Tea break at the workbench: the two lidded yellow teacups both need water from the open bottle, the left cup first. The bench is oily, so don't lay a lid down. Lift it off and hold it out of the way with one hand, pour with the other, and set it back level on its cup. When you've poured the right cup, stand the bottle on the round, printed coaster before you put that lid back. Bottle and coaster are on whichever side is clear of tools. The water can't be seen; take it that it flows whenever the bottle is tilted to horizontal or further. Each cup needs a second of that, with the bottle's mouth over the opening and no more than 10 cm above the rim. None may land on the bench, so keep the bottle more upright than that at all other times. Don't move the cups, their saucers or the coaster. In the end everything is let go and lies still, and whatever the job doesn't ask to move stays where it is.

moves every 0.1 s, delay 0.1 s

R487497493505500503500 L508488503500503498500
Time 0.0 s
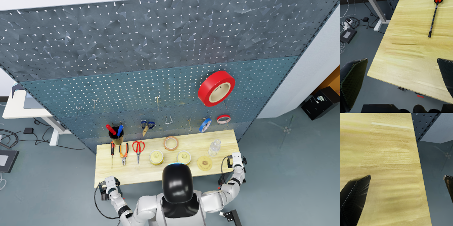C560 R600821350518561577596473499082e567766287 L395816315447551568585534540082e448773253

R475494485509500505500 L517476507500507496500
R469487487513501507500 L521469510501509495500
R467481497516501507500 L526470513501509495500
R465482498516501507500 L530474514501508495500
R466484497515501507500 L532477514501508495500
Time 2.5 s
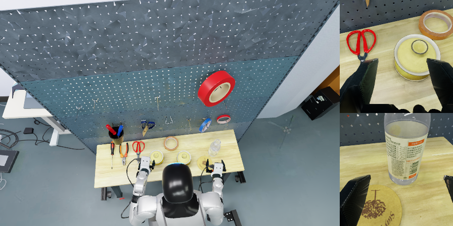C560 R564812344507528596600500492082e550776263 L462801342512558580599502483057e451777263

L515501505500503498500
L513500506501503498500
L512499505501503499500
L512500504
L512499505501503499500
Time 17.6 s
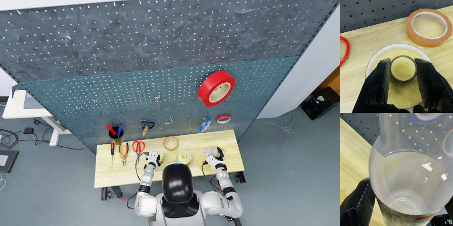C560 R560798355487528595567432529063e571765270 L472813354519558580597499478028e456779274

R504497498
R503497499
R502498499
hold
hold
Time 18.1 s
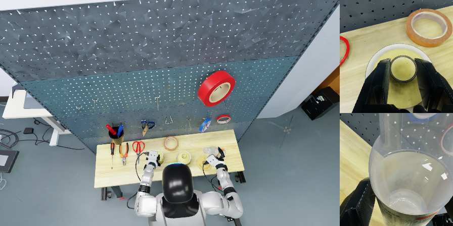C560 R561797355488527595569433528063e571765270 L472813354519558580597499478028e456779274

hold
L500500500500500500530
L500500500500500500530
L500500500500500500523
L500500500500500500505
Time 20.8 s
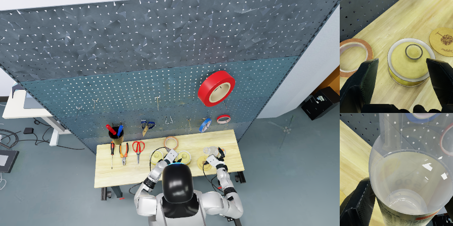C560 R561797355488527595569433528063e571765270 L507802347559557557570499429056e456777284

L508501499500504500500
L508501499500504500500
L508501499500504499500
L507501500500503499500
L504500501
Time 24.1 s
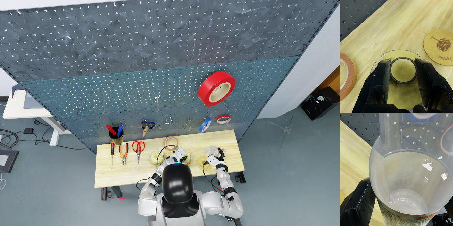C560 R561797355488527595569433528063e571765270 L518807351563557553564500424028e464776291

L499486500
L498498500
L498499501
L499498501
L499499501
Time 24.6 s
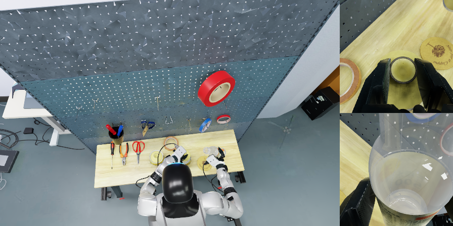C560 R561797355488527595569433528063e571765270 L519801351563557553564500424028e463775292

hold
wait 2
R494500502500500495490 L485495500
R489499503499500489490 L471490499
R485500504499499486490 L465487498
R484500504499499485490 L466488496
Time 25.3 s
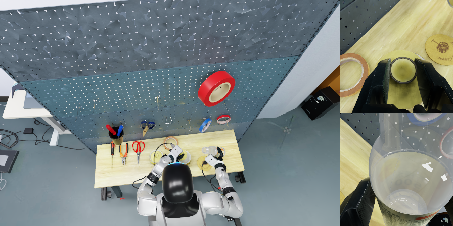C560 R560797355490528595564429528063e571765270 L512799351562557554565500424028e459775291

R485501504500499485490 L464491496
R484501504500499485490 L463493497
R484501504500499485490 L462493498
R485501503500499485490 L463494499
R487501503500499486490 L466495499
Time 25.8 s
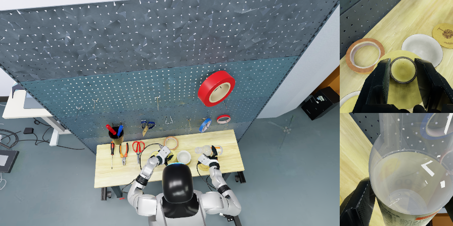C560 R553797357494530595547417529063e569767273 L495797349562558553565499424028e448772286

R490501502500499489490 L475496500
R486502503500499487490 L484497501
R483502504500498485490 L490499501
R484502504500498486490 L493500501
R488502502500499486490 L494501500
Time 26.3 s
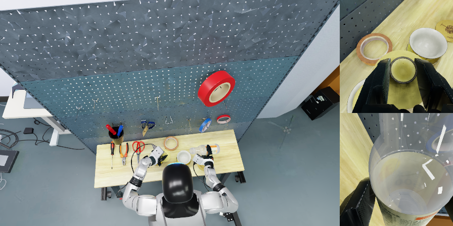C560 R548798358498531595530409530063e567769276 L487795348564556553564499423028e443770283

R489503502500499487490 L495502500
R490503502500499488490 L495502501
R491503502500499489490 L496501501
R494502501500500492490 L496502501
R496503501502500489490 L497501501
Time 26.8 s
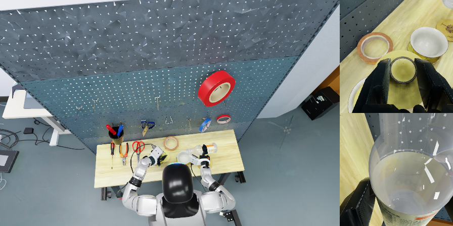C560 R544799359501531595515406531063e564770280 L486795348564556553564499424028e442770283

R499505501503500484490 L498501500
R499503501504500485490
R499500501504500484490
R498498501505499481490
R498497502505499478490
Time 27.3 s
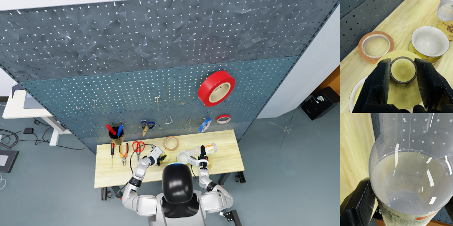C560 R544801359506527596496404528063e562771281 L486796349563557553565499424028e442770282

R498497501505499477490
R498496501504500484490
R498497500503500492490
R497497500502499497490
R497496501
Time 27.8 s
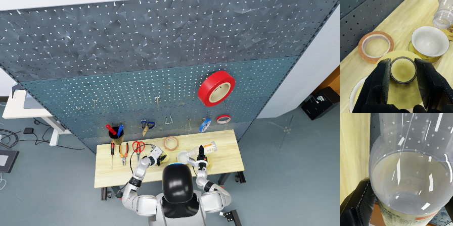C560 R544801359511522597476406524063e560772284 L486796348563556553565499424028e442770282

R497496501
R497496501
R497497501
R498497501
R499498501
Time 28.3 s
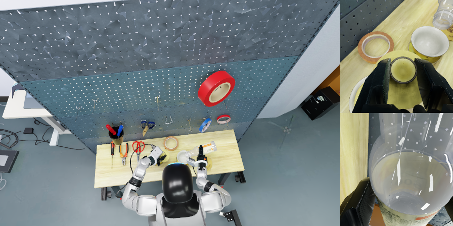C560 R543801359510520597474406522063e560772284 L486795348563556553565499424028e442770282

hold
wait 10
R500501500499500508490
R500501500497500516490
R499501499496501523490
R500500500496501524490
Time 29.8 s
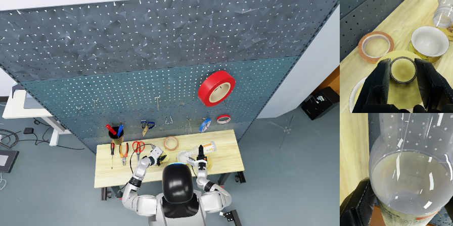C560 R543801359508523597485404524063e560772283 L486795348563556553565499424028e442770282

R500496500496500524490
R501492500496500524490
R502490497497501524490
R502490495498503525490
R504490493499504525490
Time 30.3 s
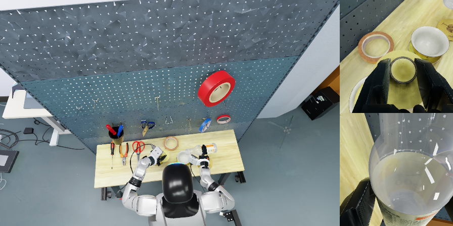C560 R543799358501531595518406530063e564770279 L486795348563556553565499424028e442770282

R505490493500504525490
R505491492500504525490
R505492492501504525490
R504493492501504525490
R504495491501504525490
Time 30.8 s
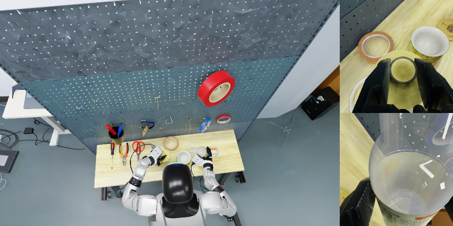C560 R546797354498534594551419530063e565770271 L486795348563556553565499424028e442770282

R505498491501504525490
R505500492501504525490
R504503493501504525490
R504507493500504525490
R503508494500504525490
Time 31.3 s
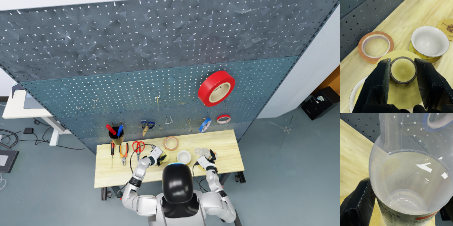C560 R549798351493533594577442526063e563770265 L486795348563556553565499424028e442770282

R503509495500504526490
R502509496501504526490
R502510496501504525490
R502510496501505525490
R502510497500505525490
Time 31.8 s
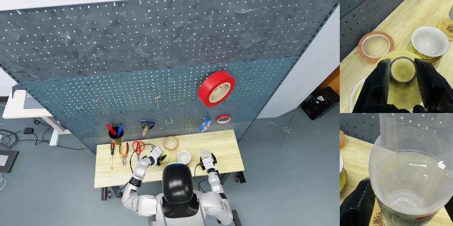C560 R549803349488531594594472521063e560772263 L486795348563556553565499424028e442770282

R502509499501504522490
R502508499501503518490
R502506499501503513490
R502505499501502508490
R501504499502501505490
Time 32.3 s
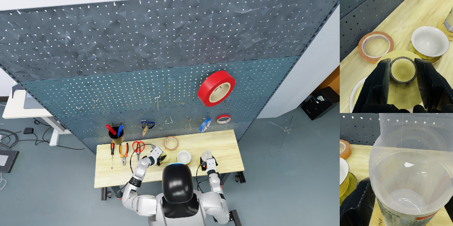C560 R549808348486530594599496516063e557774264 L486795348563556553565499424028e442770282

R501505499502501503490
R501505499502501503490
R501502499
hold
R501499498
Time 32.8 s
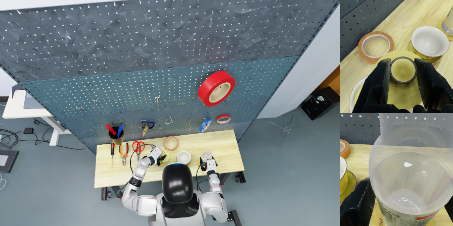C560 R550810349485529595599498516063e555775266 L486795348563556553565499424028e442770282

R501499499
R501499499
hold
hold
hold
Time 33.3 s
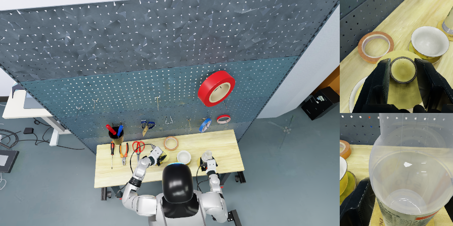C560 R550810348485528595599499516063e555775266 L486795348563556553565499424028e442770282

hold
hold
R500500500500500500520
R500500500500500500520
R500500499499500500516
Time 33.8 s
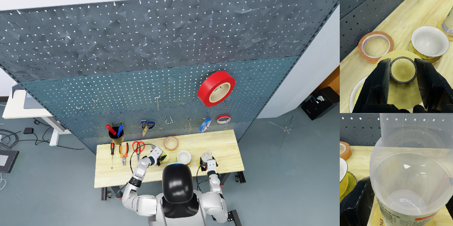C560 R550810348485527595599500515073e555775265 L486795348563556553565499424028e442770282

hold
hold
hold
hold
R501501493 L505500500
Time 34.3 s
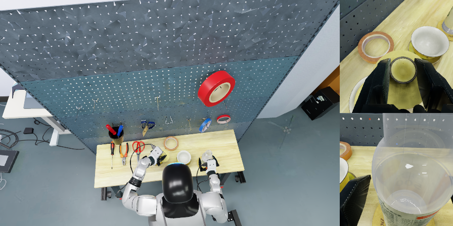C560 R550810348485528595599500516081e556774265 L486795348563556553565499424028e443770283

R502500486 L511500501
R503498477 L525501501
R503495472 L536501501
R502494474 L537502501
R504491472 L537505501
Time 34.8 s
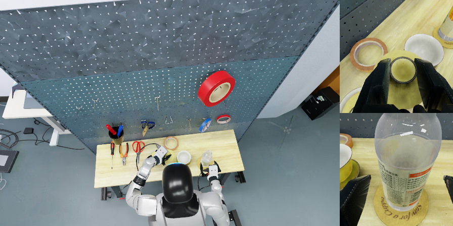C560 R552811339486530594599500515081e556772257 L495795349564556553565498424028e447772285

R507489468 L539507501
R508488469 L537509500
R507488480 L535514500
R505490490 L533518500
R504493493 L531518501
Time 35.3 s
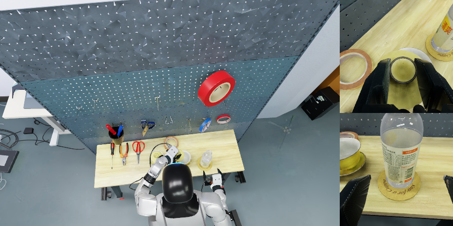C560 R554807327485529595599500516081e557767248 L510799350563557553565498424028e457775290

R503496495 L521511501
R502497497 L513512500
R502499498 L510514500
R502500498 L511514499
R502500498 L510513498
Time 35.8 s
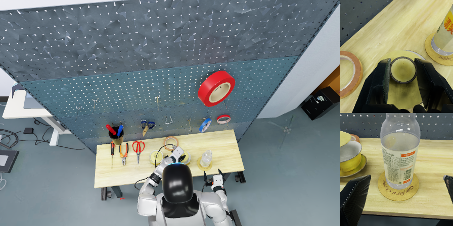C560 R555806326485527595599500516081e557766247 L516806351562557553566499425028e463776290

R502501498 L509510498
R501501498 L508508498
L507507498
L507506497
L507507497
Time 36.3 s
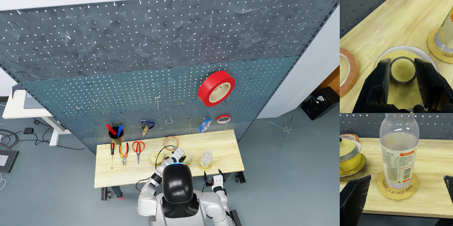C560 R555806325485528595599500516081e557766246 L516811352562558554566499425028e464776290

L508505497
L507503496
L506501496
L506501496
L506501496
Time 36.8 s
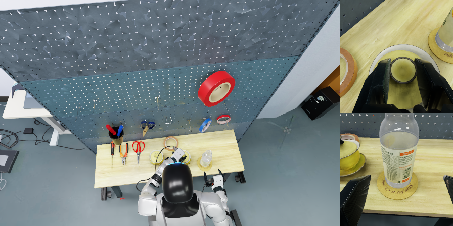C560 R555806325485528595599500515081e557766246 L517813352562557554566499425028e465777290

L505501496
L504500497
L503500498
hold
hold
